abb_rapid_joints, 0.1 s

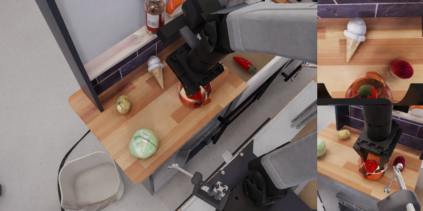R joints -15 86 46 -31 -6 -15, 259 -65 139, 33 1 -94, 1 -100 -1, 46. Camera 79 217 679, 34 -30 -89, -65 -76 1
MoveAbsJ [-15.2,86.5,46.4,-31.3,-5.5,-14.8], vmax, fine, tool0;
g_MoveTo 45.8;

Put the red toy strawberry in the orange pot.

MoveAbsJ [-14.9,86.6,46.8,-31.3,-5.2,-15.1], vmax, fine, tool0;
g_MoveTo 46.0;
